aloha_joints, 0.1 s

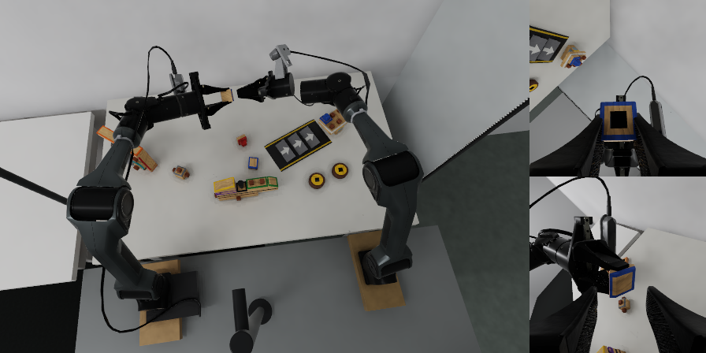R joints 9 119 -97 82 64 -61, 449 10 275, 17 94 -30, 68 -33 -65, 49. L joints -9 109 -85 -83 59 -30, 452 68 261, 34 -90 -26, 72 8 69, 31. Camera -46 -5 908, 37 -2 -93, -9 -100 -2
[-0.166, 1.906, -1.492, -1.457, 1.031, -0.524, 0.33, 0.161, 2.078, -1.695, 1.432, 1.115, -1.064, 0.52]

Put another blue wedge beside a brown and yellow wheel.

[-0.168, 1.900, -1.491, -1.459, 1.028, -0.528, 0.00, 0.161, 2.079, -1.695, 1.432, 1.115, -1.064, 0.52]
